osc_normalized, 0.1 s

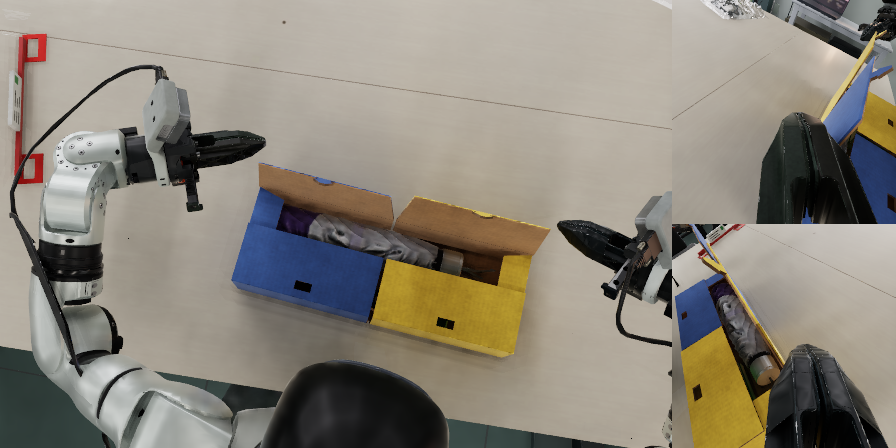R 311 -146 151, 25 88 -39, 86 -39 -32, 0. L 293 190 151, 50 -86 -13, -79 -51 34, 0. Camera 77 26 922, 21 7 -98, 33 -95 0

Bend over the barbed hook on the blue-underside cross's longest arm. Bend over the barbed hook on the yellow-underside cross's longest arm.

[-0.003, 0.003, 0.001, 0.000, 0.000, 0.000, 1.00, -0.002, -0.001, 0.001, 0.000, 0.000, 0.000, 1.00]
